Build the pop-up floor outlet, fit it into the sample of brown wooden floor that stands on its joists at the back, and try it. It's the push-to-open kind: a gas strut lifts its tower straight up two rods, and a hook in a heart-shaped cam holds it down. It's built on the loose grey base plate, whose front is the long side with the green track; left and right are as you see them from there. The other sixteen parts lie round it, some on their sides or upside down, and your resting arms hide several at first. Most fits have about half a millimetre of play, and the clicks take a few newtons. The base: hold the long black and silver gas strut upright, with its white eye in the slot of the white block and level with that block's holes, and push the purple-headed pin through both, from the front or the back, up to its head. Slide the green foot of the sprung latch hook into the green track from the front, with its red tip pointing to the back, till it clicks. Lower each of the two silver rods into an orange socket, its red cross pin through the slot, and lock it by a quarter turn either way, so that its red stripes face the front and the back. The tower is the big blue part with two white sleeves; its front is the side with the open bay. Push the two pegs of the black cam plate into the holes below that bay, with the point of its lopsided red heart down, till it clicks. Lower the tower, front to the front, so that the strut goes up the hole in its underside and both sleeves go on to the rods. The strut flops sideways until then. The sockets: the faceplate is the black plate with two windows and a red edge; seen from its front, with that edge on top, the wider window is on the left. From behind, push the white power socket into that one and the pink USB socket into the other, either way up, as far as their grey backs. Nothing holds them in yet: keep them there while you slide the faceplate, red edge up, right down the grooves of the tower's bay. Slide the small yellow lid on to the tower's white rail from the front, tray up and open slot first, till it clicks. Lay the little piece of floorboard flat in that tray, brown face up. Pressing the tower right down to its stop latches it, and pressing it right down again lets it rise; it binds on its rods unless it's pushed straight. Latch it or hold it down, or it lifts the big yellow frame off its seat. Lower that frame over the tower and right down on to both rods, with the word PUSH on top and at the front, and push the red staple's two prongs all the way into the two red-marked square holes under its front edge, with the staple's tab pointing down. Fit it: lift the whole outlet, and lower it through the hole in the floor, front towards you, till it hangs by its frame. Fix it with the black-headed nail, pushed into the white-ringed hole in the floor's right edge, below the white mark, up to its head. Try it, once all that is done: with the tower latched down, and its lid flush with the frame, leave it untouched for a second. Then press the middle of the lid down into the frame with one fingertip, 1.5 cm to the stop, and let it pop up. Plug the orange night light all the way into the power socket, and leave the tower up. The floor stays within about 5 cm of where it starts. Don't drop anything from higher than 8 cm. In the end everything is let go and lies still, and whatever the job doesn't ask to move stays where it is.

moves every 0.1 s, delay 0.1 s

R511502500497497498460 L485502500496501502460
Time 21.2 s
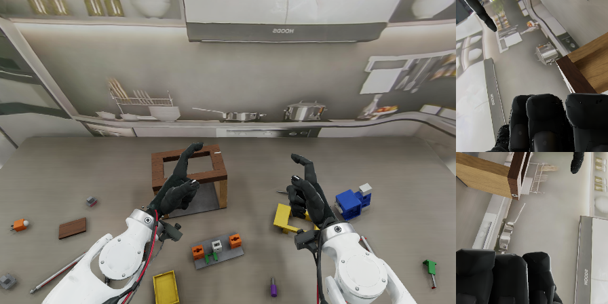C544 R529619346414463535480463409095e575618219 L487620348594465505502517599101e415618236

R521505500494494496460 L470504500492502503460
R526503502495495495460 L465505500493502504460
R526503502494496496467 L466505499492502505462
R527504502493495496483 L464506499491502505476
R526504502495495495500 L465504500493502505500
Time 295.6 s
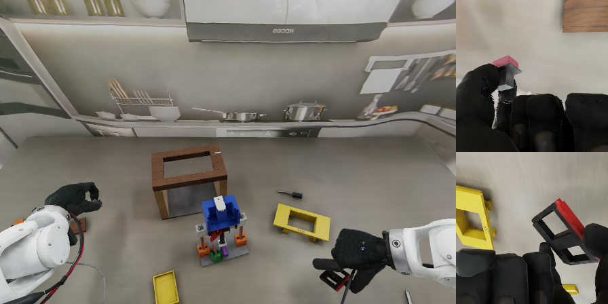C544 R559652309488592464565480427040e616574233 L412650354560564548432508573009e380589237

R477481505491501504500 L519490482505506498494
R478481506492501504500 L518492481505506498494
R474479503488502504500 L521487480506506498494
R476482504490502503500 L518490481505505498494
R476483504491501503500 L517489483505505498494
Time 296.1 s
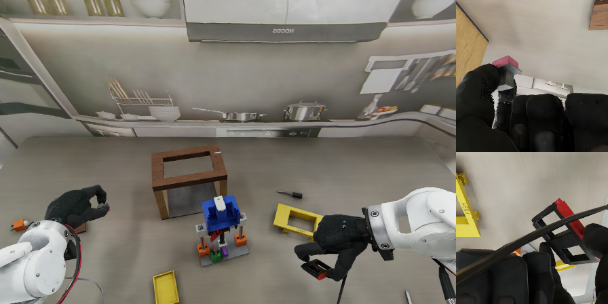C544 R546642310480582446565470430040e613579240 L422642346568556548441502581009e376584232

R473482503489502504500 L517487482505505498494
R471480503489502504500 L518485482506505497494
R465476504486502504500 L520482478507506496494
R457471504484503505500 L523478475509507496494
R454470505484503506500 L524476473510507496494
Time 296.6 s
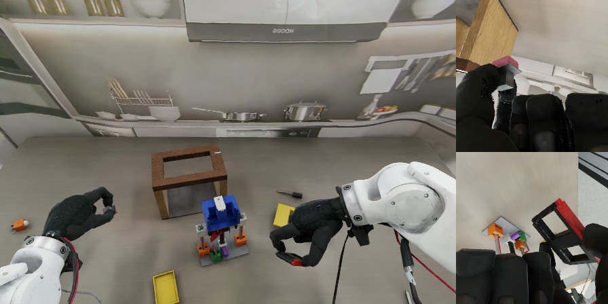C544 R528630311470563429564458436040e607583251 L432632337575544549449493586009e374579228

R455471504483502506500 L523475473510506496494
R465478504487502504500 L517480478507505498494
R474484504491502503500 L512485483505504498494
R478487502491502503500 L510486486506503498494e499495495
R477487501491501503500 L510486487506502498494e499497495
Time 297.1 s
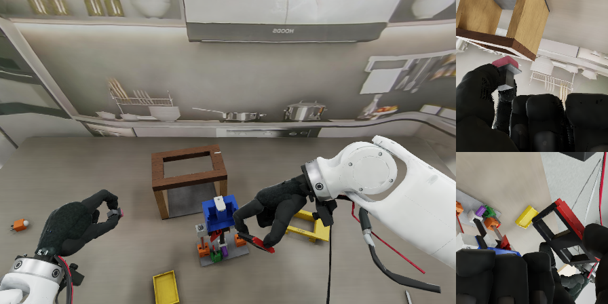C544 R511619312462542418566449444040e597587263 L440620327581533548455482588009e372573226

R469482502487502504500 L513480482508503497494
R460476503484503505500 L517472477510504497494
R462478502484502505500 L517473476510504497494
R468482502485502505500 L516475478510504497494
R477489502489502503500 L511483483507503498494
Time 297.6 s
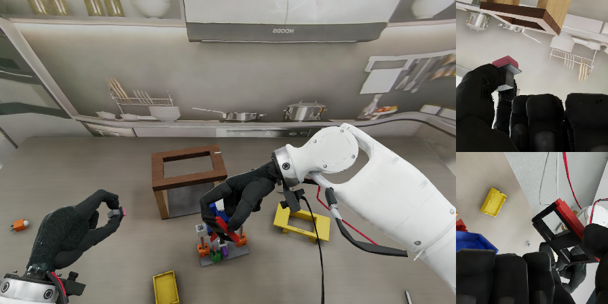C544 R493608313455514412568442456040e587590271 L448606318585520548459468585009e371570225

R478490501489502503500 L512482484507503498494
R475488501486503504500 L514478482510503498494
R479491501489502504500 L512482485508502498494
R481493501488502504500 L515484488508502498494
R481494502486503504500 L520481488511503498494
